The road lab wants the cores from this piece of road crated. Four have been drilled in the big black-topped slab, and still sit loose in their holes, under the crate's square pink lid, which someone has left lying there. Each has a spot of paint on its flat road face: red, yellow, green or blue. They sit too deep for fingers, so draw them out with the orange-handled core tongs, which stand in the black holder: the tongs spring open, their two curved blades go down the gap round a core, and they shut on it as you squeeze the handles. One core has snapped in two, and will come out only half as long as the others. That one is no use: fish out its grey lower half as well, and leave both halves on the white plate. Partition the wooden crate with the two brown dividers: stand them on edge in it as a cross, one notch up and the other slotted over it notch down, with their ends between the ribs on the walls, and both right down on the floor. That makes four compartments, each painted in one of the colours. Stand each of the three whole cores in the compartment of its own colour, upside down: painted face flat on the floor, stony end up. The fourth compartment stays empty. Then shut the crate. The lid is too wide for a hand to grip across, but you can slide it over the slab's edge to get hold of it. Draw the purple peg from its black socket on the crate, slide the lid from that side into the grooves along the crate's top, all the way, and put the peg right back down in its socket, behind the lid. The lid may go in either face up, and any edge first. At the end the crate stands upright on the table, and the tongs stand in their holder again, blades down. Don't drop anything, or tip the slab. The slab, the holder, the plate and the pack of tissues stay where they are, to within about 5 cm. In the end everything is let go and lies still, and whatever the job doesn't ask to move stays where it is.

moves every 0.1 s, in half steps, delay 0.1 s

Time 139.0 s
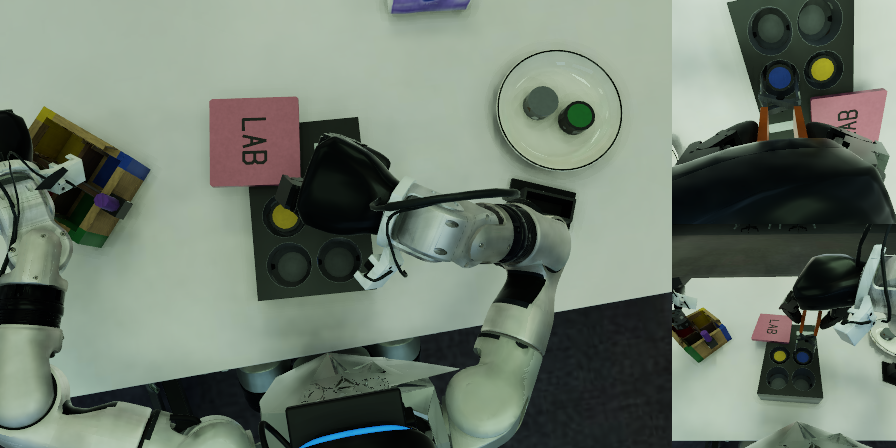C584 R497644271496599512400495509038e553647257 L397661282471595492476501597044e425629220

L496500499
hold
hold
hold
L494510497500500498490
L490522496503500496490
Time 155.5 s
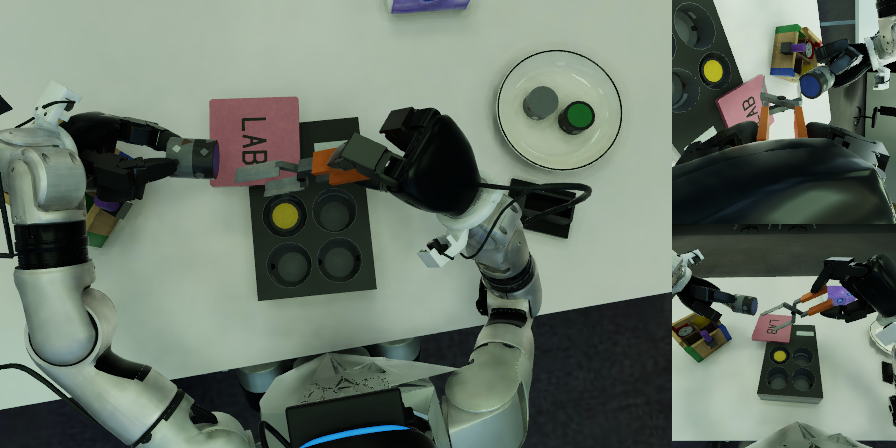C584 R499635276421560509441420513039e555670245 L451645282599512496493577563044e437626236

R472510495505488460500 L459500505498498548490
R472508495505490460500 L457500503498498548490
R472510495505490458500 L457500503498498548490
R472508495505490458500 L457498503498500548490
R472508495503490460500 L457498505498500548490
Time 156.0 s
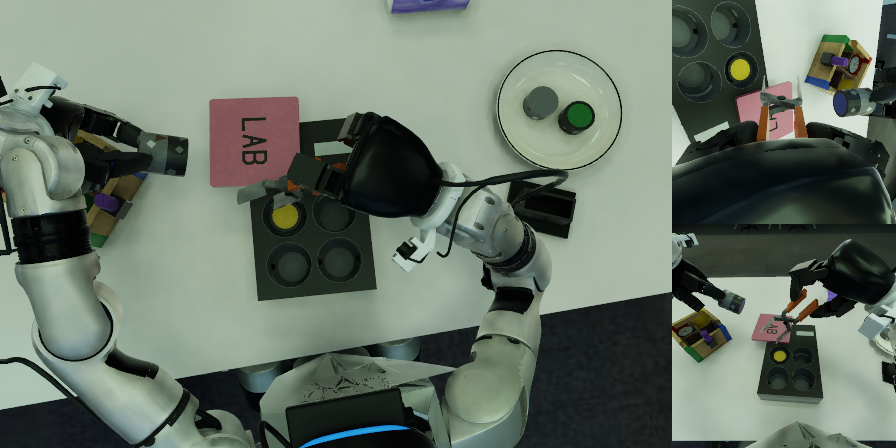C584 R492636273443582507418443500039e553660253 L442643283590544496468570564044e441621238

R472508495503492460500 L455498504498498548490
R472508495505492460500 L455500502498498548490
R472506495505490460500 L453500502500498549490
R472506497505490460500 L455502504500498549490
R472506497503492460500 L455504504499498551490
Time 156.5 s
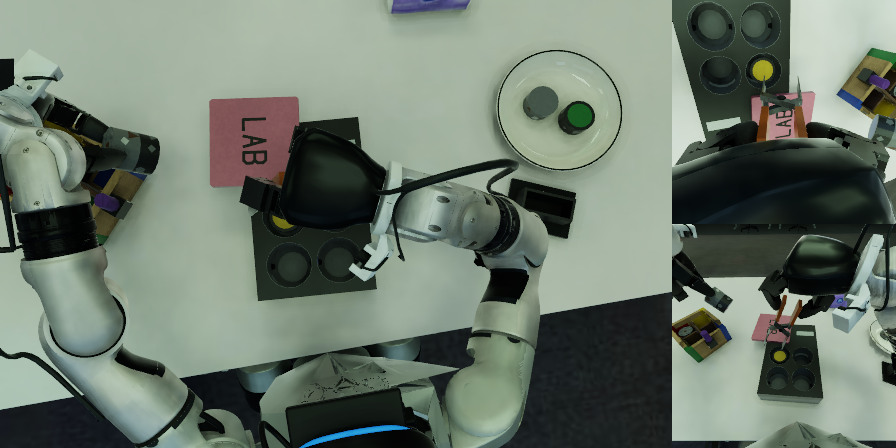C584 R485638271472595510404473488039e547649258 L434642284571570496448556565044e443619238

R476512496502492466500 L455508504499498551490
R480516497501494470500 L457510503499498551490
R486526500499496480500 L455514504499498551490
R490532500500498486500 L455516504499498551490
R495518503 L455522504499498551490
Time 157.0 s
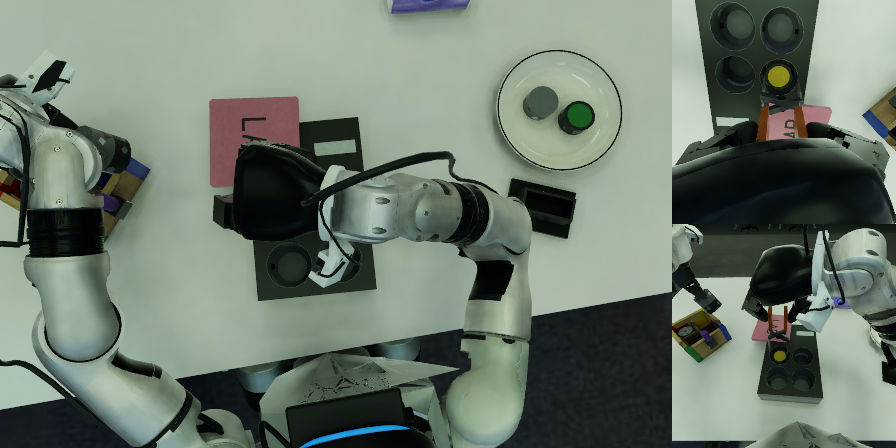C584 R481644269494599511402496481039e541643261 L426645285544590496433535565044e442619238

R499502506 L453528504501498551490
R499490504 L455534504502498549490
R499488504 L457538505502498549490
R499488504501502506500 L469524503500498535490
R499488504501502506500 L475520504501498527490
